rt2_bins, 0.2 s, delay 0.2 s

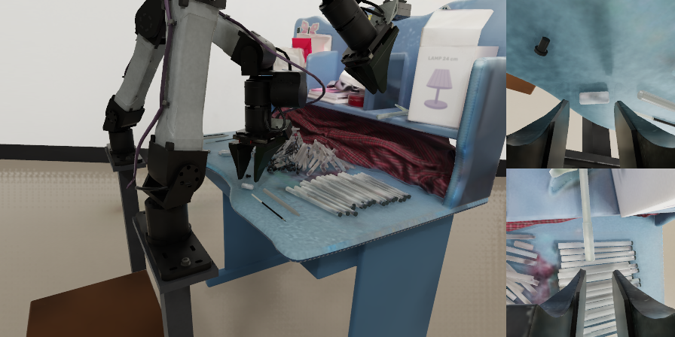R 457 -206 215, 70 -16 -69, -7 -99 16, 21. L 213 -107 29, 0 -3 -100, 51 -86 3, 36. Camera -100 -725 291, 43 83 -34, 89 -46 0

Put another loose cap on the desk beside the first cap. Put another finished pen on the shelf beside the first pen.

0 112 129 115 133 128 100 189 131 150 131 131 130 142 133
